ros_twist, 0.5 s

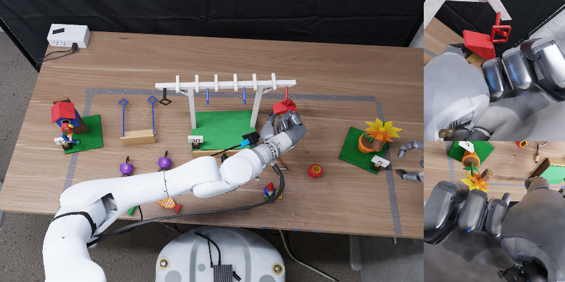R 400 -424 279, 13 52 -84, -95 30 4, 34, tips -48 -144 236, -44 -184 235, -20 -146 137, 1 -146 132, 19 -154 122. L 568 -148 221, 99 7 -14, 7 -100 3, 25, tips -33 153 231, -33 188 233, -8 146 136, 12 148 131, 31 153 121. Camera 26 25 1133, 43 2 -90, 5 -100 0

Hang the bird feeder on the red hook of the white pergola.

right_twist: {linear: {x: 0.000, y: 0.000, z: 0.000}, angular: {x: 0.00, y: 0.00, z: 0.00}}
right_gripper: {position: 0.035}
right_thumb: {thumb_x: 0.000, thumb_y: 0.000, thumb_z: 0.000}
right_index: {index_x: 0.000, index_y: 0.000, index_z: 0.000}
right_middle: {middle_x: 0.000, middle_y: 0.000, middle_z: 0.000}
right_ring: {ring_x: 0.000, ring_y: 0.000, ring_z: 0.000}
right_little: {little_x: 0.000, little_y: 0.000, little_z: 0.000}
left_twist: {linear: {x: 0.020, y: 0.002, z: -0.007}, angular: {x: 0.00, y: 0.00, z: 0.00}}
left_gripper: {position: 0.000}
left_thumb: {thumb_x: 0.000, thumb_y: 0.000, thumb_z: 0.000}
left_index: {index_x: 0.000, index_y: 0.000, index_z: 0.000}
left_middle: {middle_x: 0.000, middle_y: 0.000, middle_z: 0.000}
left_ring: {ring_x: 0.000, ring_y: 0.000, ring_z: 0.000}
left_little: {little_x: 0.000, little_y: 0.000, little_z: 0.000}
